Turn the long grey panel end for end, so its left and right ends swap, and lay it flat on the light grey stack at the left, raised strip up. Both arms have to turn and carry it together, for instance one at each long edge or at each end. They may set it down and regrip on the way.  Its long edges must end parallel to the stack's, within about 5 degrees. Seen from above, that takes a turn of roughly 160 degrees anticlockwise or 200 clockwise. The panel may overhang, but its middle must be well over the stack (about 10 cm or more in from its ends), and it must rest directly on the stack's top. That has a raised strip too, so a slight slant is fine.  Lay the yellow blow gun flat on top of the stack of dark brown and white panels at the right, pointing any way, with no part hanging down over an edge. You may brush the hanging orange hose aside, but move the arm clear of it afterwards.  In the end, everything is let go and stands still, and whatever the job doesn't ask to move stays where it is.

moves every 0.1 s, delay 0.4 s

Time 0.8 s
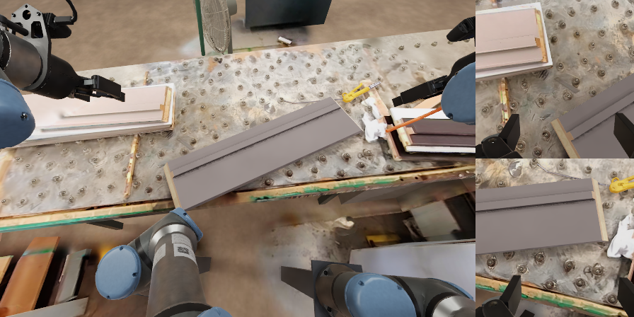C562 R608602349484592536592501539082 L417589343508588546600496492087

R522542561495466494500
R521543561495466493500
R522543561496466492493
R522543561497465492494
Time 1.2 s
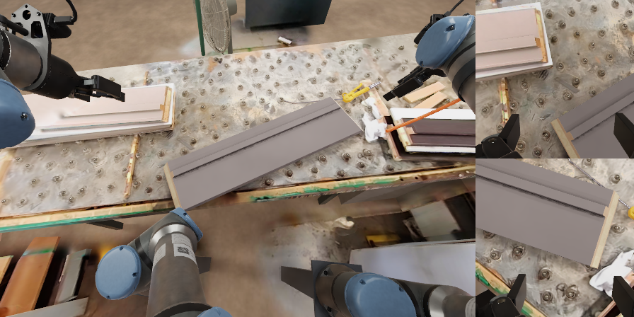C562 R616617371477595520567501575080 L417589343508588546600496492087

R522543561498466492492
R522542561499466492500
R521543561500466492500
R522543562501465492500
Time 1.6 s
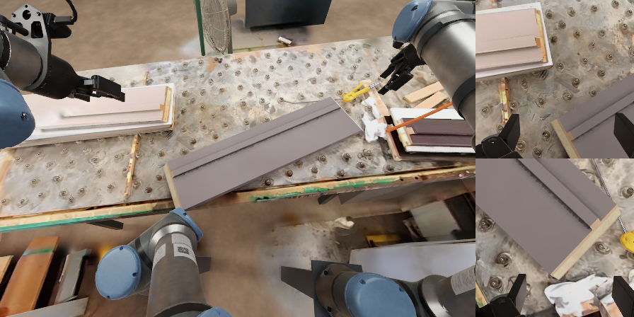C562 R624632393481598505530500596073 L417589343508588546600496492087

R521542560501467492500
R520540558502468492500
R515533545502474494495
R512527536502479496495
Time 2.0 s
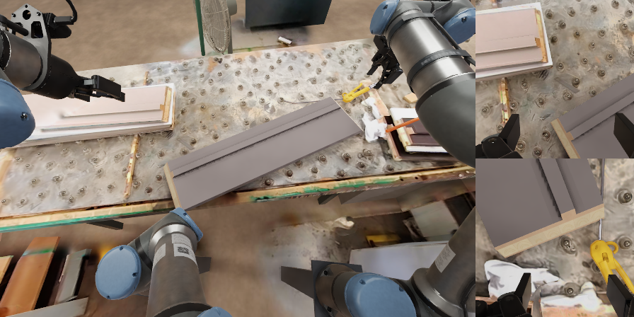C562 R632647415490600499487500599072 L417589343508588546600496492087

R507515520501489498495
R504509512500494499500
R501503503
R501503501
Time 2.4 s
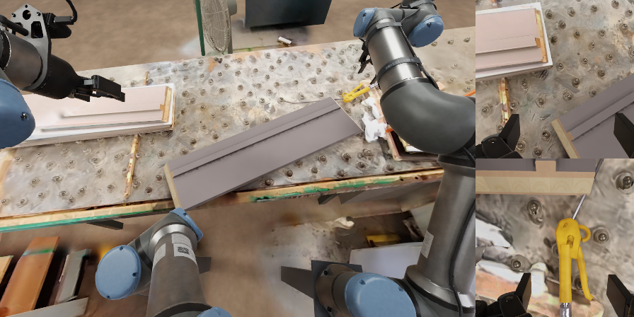C562 R638658432499600500454500589067 L417589343508588546600496492087

hold
hold
hold
hold
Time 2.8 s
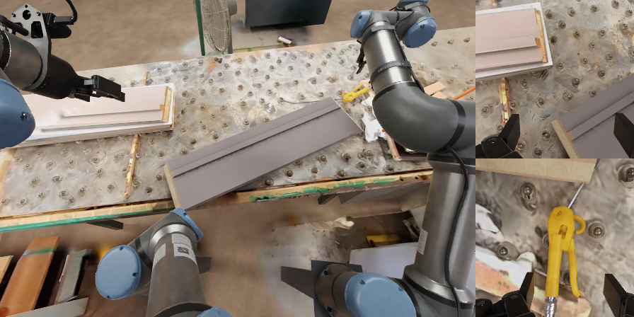C562 R639660435500600500449500586066 L417589343508588546600496492087

R499504500501500499500
R499509499
R496523496502502496500
R495532495503503495500
R494541494503503494500
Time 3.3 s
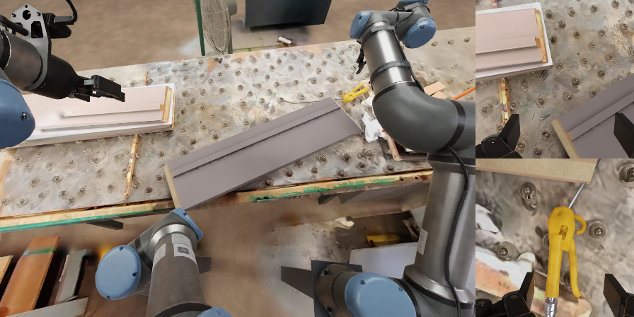C562 R639661435500600500449500586066 L417589343508588546600496492087

R496540496503501496500
R497533498
R498525500
R499513501500501500460
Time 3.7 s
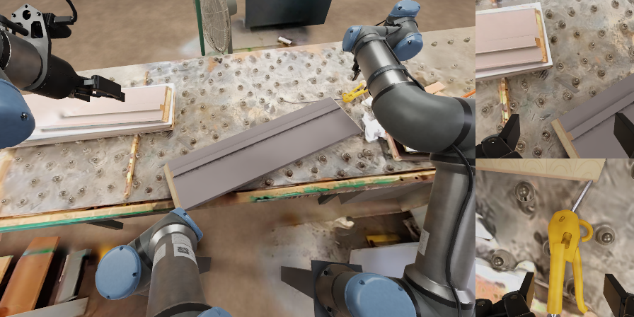C562 R638673433505600502452500588066 L417589343508588546600496492087

R499511500500501500460
R499504500500500500460
R499502500500500500460
R499500500500500500466
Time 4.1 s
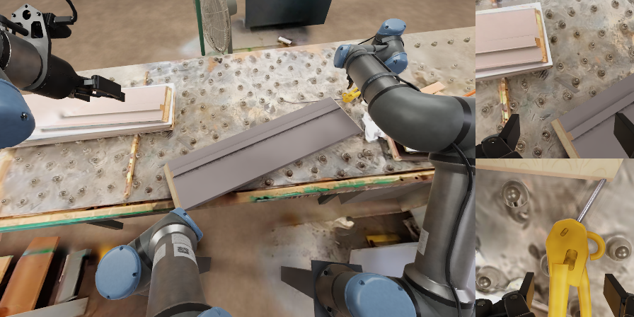C562 R637683433507600504452500588066 L417589343508588546600496492087

R500500500500500500468
R500500501500500500468
R500500500500500500468
hold
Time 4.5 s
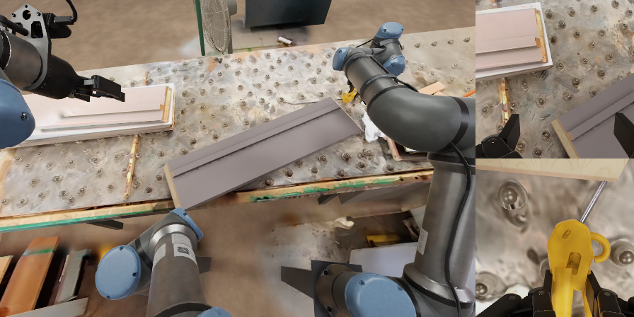C562 R637684433507600504452500588032 L417589343508588546600496492087

hold
hold
hold
R501499502
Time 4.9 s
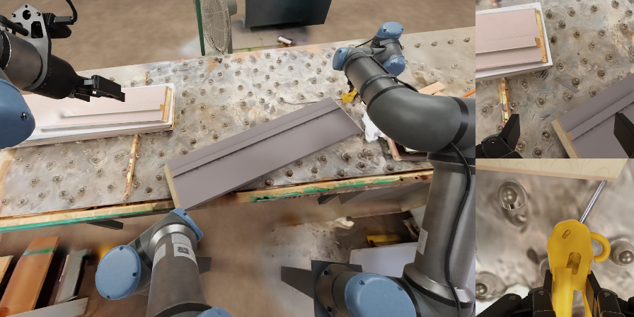C562 R637684433507600504452500588032 L417589343508588546600496492087

R502499503
R505499508
R506500511
R507499512
R505498509
R503482505499500501490
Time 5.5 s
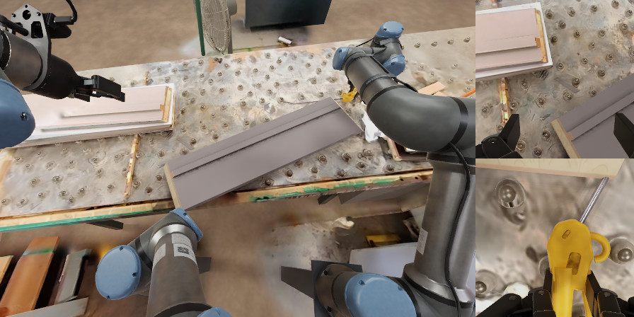C562 R638683434507600504453500588032 L417589343508588546600496492087

R501465502
R503442497498504503490
R506428493499509504490
R515424486499521505490
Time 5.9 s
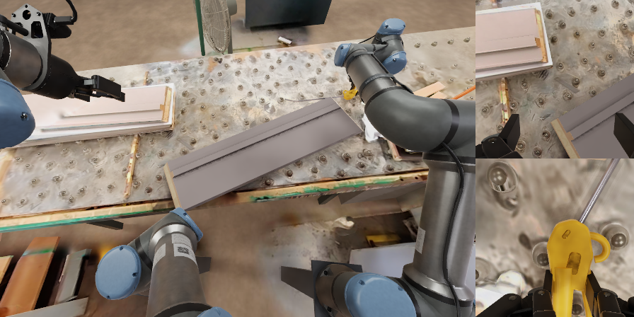C562 R640682437507600504453500588032 L417589343508588546600496492087

R521432478500529504490
R529449470500539503490
R533460466500543502490
R535477464500547501490
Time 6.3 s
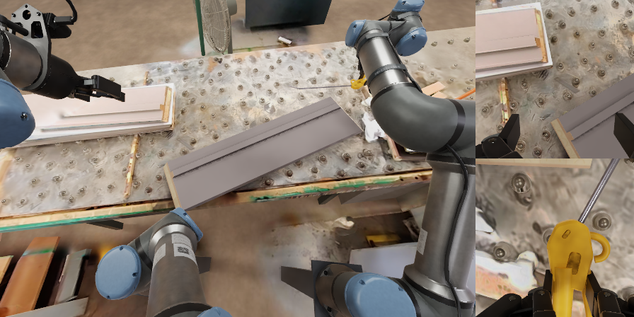C562 R642659435503600501462501593032 L417589343508588546600496492087

R536486464501547501490
R535494464501548500490
R536495464501547500490
R535497463500548500490
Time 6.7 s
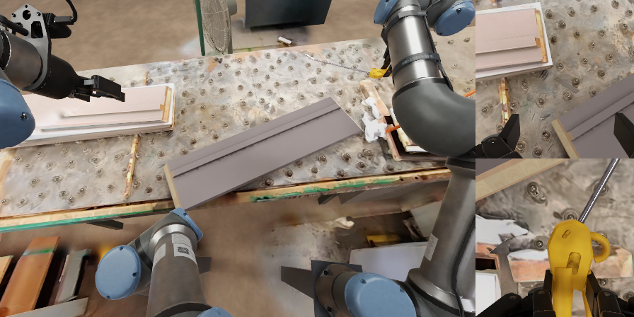C562 R654645423501600499513501599032 L417589343508588546600496492087

R536497463501547500490
R535497463501548500490
R535497464501547500490
R535498464500547500490
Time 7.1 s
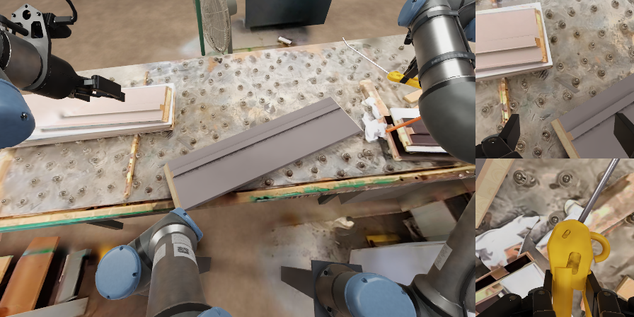C562 R667644409500600499567500575032 L417589343508588546600496492087

R536497464500547500490
R536497464500547500490
R536497464501547500490
R536498464501547500490
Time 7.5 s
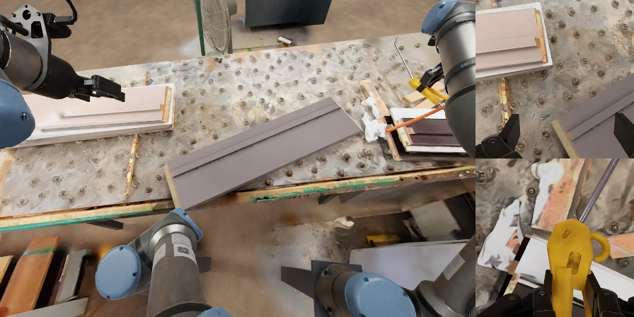C562 R680644396500600499597500524032 L417589343508588546600496492087

R535499464501547500490
R535503464500548500490
R535507464500548500490
R534511466500545500490
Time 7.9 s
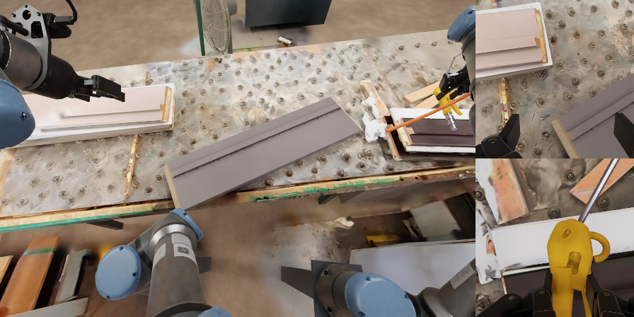C562 R692644382500600499594500465032 L417589343508588546600496492087

R532513468501541499490
R524512475501531499490
R518510481500524500490
R509504491500512500490
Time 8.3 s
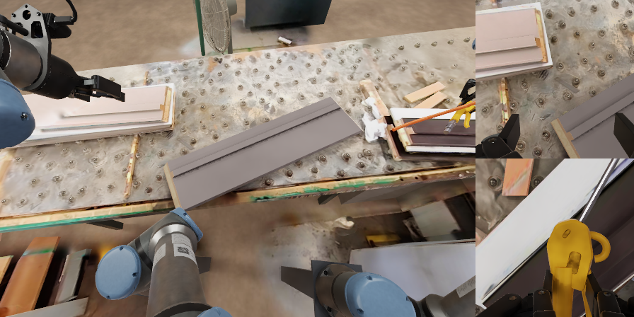C562 R705647369499600499558500419032 L417589343508588546600496492087

R505502496500506500490
hold
hold
hold
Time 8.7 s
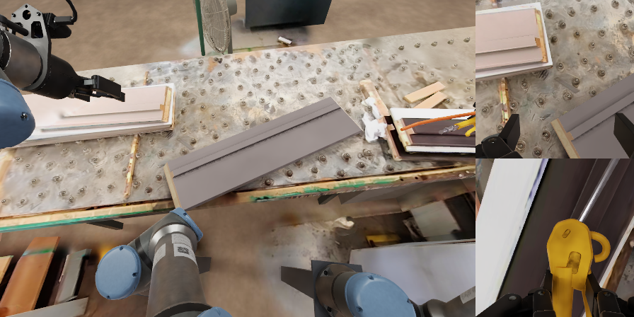C562 R712650361500600499528499404032 L417589343508588546600496492087

hold
R500503500
R500506500
R500514498
R500520496
R500522496
R500519497
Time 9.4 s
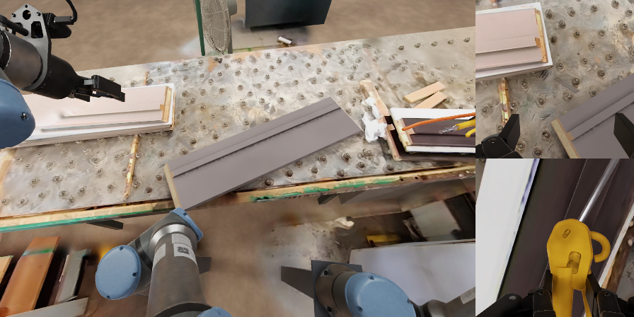C562 R712652361500600500528500404032 L417589343508588546600496492087

R500512499
R500509499
R500504500500500501530
R499503500500500501530
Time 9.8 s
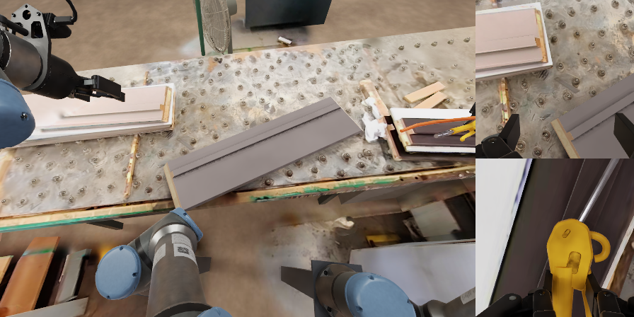C562 R713657361500600500528500404032 L417589343508588546600496492087

R499501499500500501530
R499500499500500500523
R500486499500500500511
R500472499
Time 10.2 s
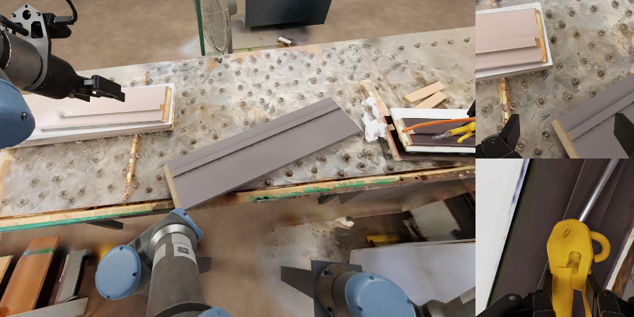C562 R713659361500600500528500404039 L417589343508588546600496492087

R500456500
R500452500
R500462500
R500477500
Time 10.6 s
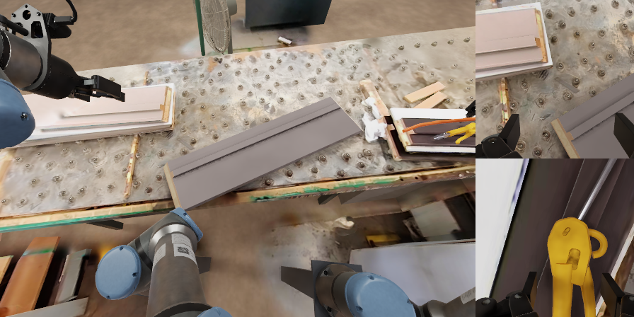C562 R712655360500600500528500404062 L417589343508588546600496492087

R500492499
R500495500
hold
hold
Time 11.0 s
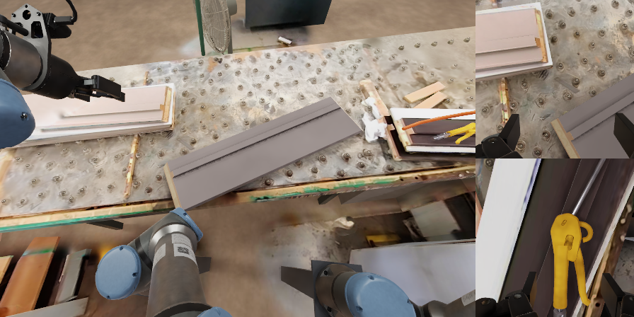C562 R712642360500600500528500404062 L417589343508588546600496492087

hold
hold
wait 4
R496500501 L501501500
R492500502 L502503500500501500500
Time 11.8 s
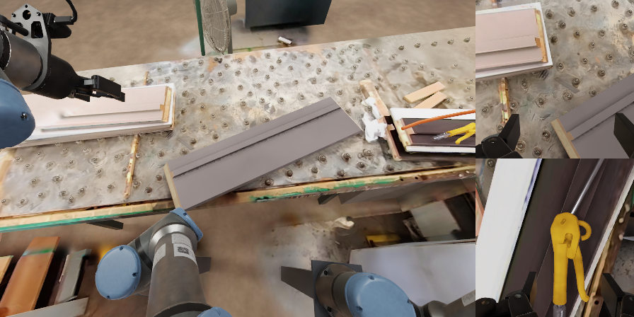C562 R712641360500600500528500404062 L417589343508588546600496492087

R472501505 L506510500499504500500
R456501508500499500500 L510517500499507500500
R432501513500498500500 L519529501499512501493
R422500515500497500500 L524538501499515501493
R412501517 L530547501498519502488
R412500517500498500500 L532551501497521501495
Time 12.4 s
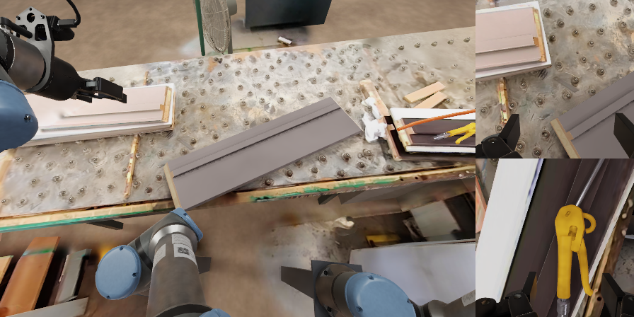C562 R704641362500600500528500404062 L419591343510589545599496488087

R412501517500498500500 L534554502497522502490
R412500517500497500500 L534554501498522502495
R412501517499497500500 L534554501498522502490
R412500517 L534555501498522502494
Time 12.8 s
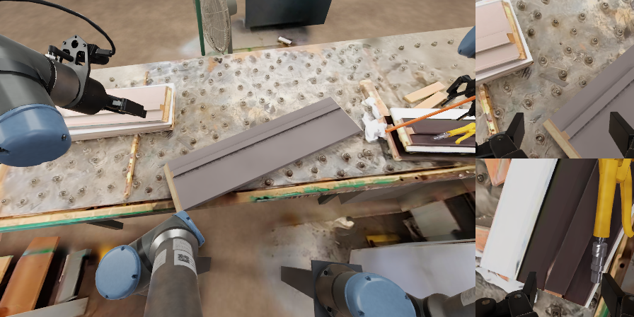C562 R675641368500600500531500405062 L429607343517590541594497467075

R412503517500498500500 L534555502498522502489
R412504517500498500500 L534555501498522503494
R412514517500497500500 L533554500498522503489
R412522516500497500500 L533554500498522503495
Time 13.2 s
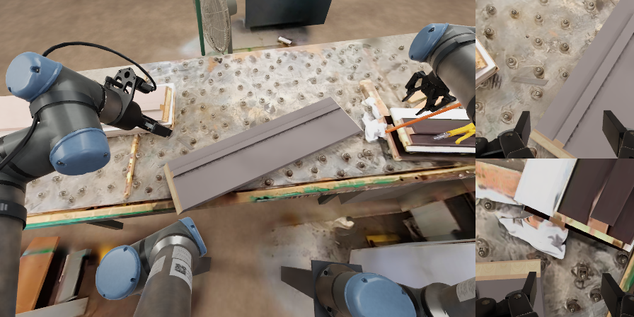C562 R643640374500600499534500406062 L441626343525591532582498442065

R412534516500497500491 L531552500499520502491
R412539516500498500491 L530549501499519502500
R415543516499498500487 L524540500500515502493
R417543515499498500495 L520533500500513502500
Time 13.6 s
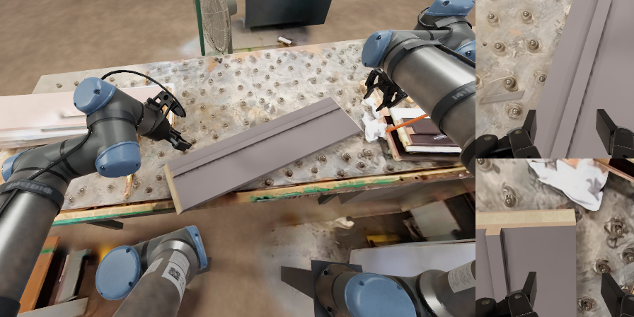C562 R612644381500600500537500407062 L453646344529593523563499422054

R432535512499498500494 L512521500500508501500
R445529509 L509514500499506501500
R469518505 L504505500
R482512503 L502502500
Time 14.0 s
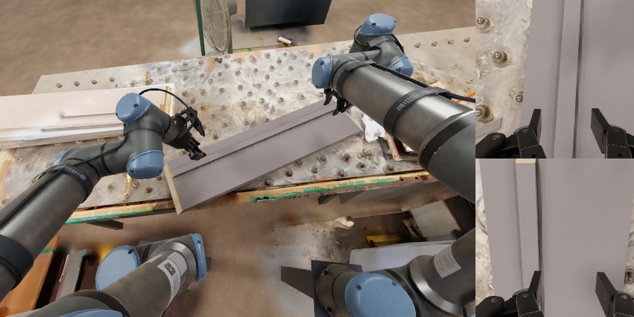C562 R581657387500600500540500408050 L462661344531594516546500411047

R495505501
R497504500
R500503500
R500503500
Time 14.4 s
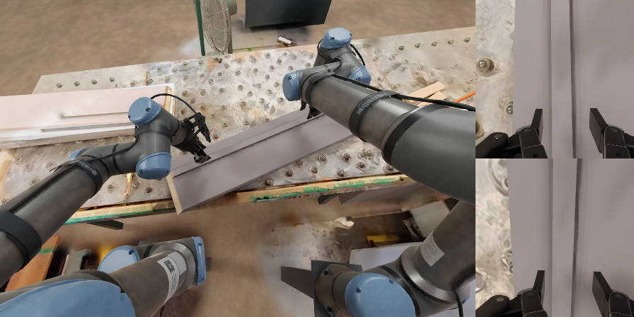C562 R567664390500600500540500409047 L464664344531594514541500409047

R500502499
hold
hold
hold
